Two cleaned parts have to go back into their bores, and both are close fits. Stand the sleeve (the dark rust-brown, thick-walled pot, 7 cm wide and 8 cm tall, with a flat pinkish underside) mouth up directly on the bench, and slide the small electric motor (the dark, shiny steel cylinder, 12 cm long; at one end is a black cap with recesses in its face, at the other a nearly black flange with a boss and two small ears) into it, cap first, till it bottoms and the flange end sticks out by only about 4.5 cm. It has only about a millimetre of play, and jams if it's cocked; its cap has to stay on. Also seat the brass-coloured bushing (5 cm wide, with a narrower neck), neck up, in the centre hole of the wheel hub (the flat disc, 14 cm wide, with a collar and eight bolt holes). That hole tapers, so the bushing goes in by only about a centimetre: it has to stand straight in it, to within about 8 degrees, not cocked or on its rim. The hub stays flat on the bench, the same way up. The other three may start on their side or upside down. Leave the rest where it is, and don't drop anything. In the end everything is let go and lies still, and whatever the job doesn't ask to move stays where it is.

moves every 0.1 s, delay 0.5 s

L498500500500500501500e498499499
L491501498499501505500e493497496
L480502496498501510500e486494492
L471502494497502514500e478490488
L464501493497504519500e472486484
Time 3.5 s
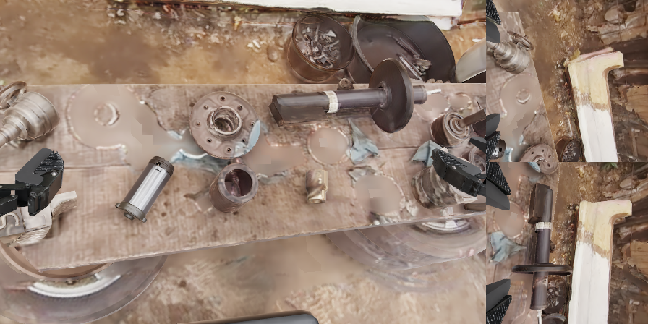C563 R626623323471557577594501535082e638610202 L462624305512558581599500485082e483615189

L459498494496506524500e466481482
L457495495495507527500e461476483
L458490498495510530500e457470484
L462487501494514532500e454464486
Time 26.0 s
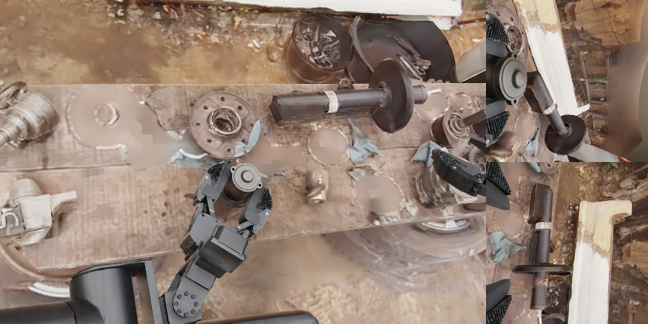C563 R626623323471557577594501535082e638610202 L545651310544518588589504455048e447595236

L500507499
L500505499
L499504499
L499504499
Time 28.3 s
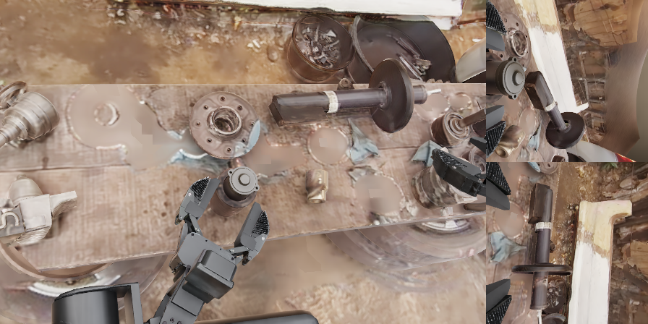C563 R626623323471557577594501535082e638610202 L540645299544518588589504455067e441591231

L498498499
hold
hold
R499500501e500500501
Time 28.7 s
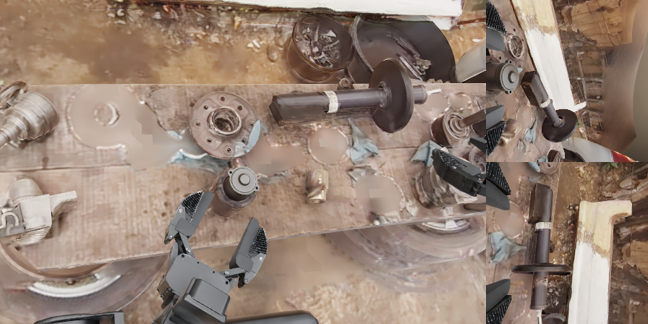C563 R626623323471557577594501535082e638610202 L537637292544518588589503454067e436585226

R496498504501498499500e501501503
R491497509502496497500e503501506
R485495513504494496500e504501510
R479493516505491495500e505502512
R474493518505489493500e506502516
R469492520506488492500e507502519
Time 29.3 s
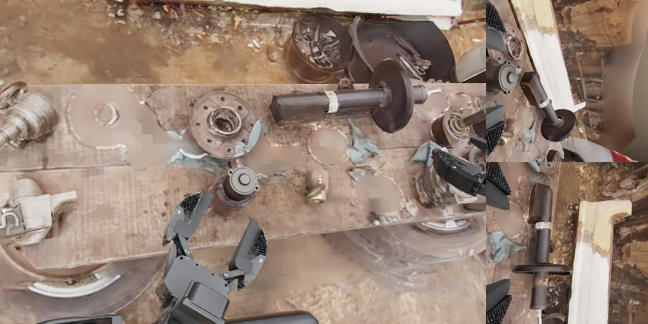C563 R626623324471557577593500536082e638611203 L536637292544518588589504455067e435585226

R462492519507486490500e507501520
R458493517507484488500e508500522
R453494515507482487500e509500524
R451495512508481484500e509498525
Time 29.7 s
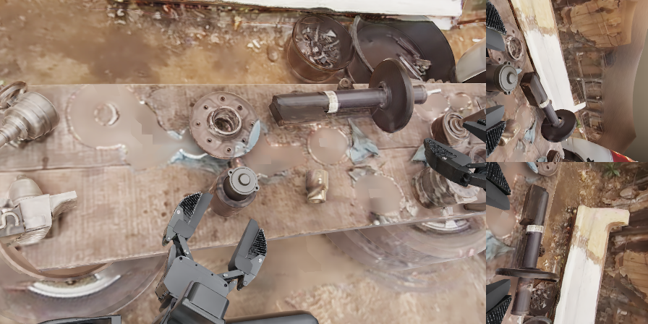C563 R618619331466554577587487547082e641611209 L536637292544518588589504455067e435584226

R448499507508480482500e509497525
R446503501508478481500e509496525
R447508496508477478500e510495524
R450513491508477476500e510493525
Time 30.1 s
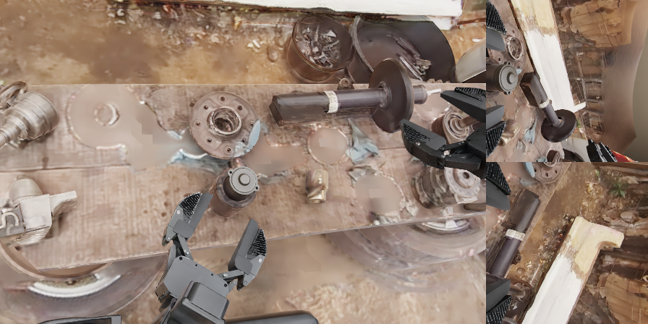C563 R602616338460553575571466562082e644611218 L536637292544518588589504455067e435584226

R452518486507476475500e511492524
R459524481507477473500e511491523
R466529477508477471500e512490521
R473534473507477470500e512489519
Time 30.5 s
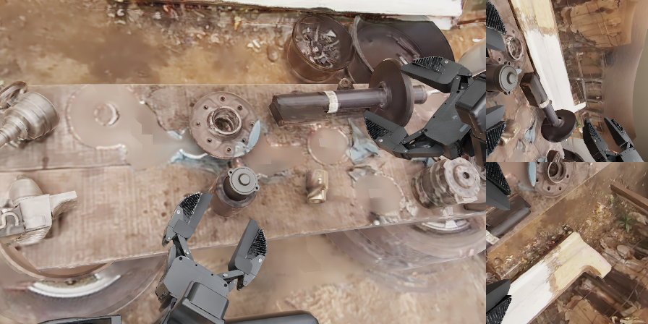C563 R582617339456557569535440572082e648609227 L536637292544518588589504455067e435584226

R483537472507478469500e512488518
R492539472507479469500e512487516
R501540472507480469500e512486514
R509539473507481469500e512486513
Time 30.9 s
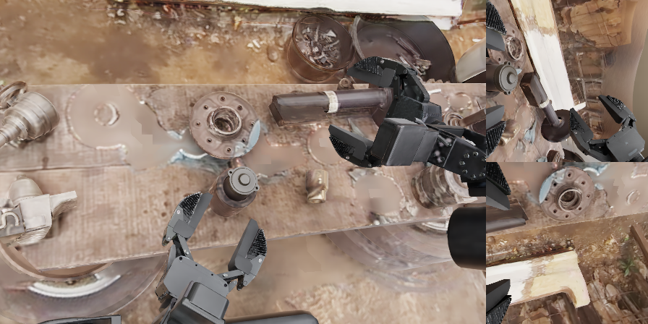C563 R568626332460566563484427567082e653605236 L536637292544518588589504455067e435584226

R516537475506483469500e511486511
R521534478506485471500e510487509
R525530480507486473500e511487507
R528526482506487475500e511487506
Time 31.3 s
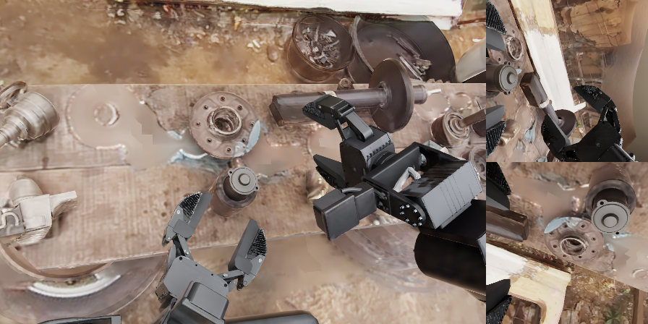C563 R566641321474574562436439546082e657600242 L536637292544518588589504455067e435584226

R527522484505489478500e509488505
R526517488505491480500e508490504
R523514489504492483500e506491503
R519510492503494487500e506492502
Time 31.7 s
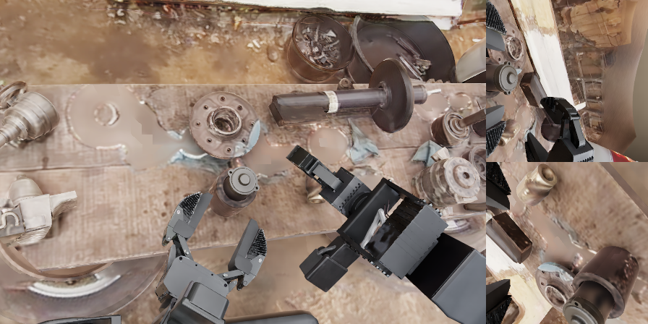C563 R576653313491574567408468524082e662595246 L536637292544518588589504455067e435584226

R514507495502496491500e504494501
R509504497502497494500e502497501
R505502499501499497500e501498500
R502501499
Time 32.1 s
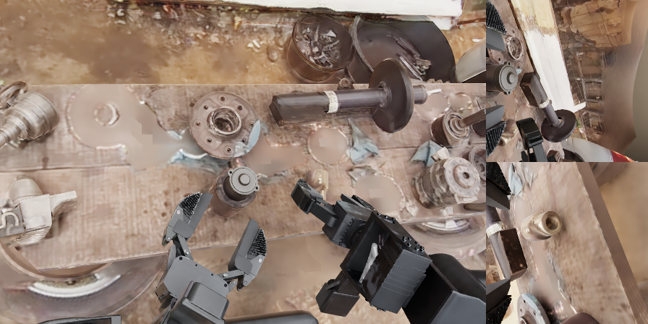C563 R585659309502570572401492511082e665591247 L536637292544518588589504455067e435584226

hold
hold
hold
R500504502500500500483
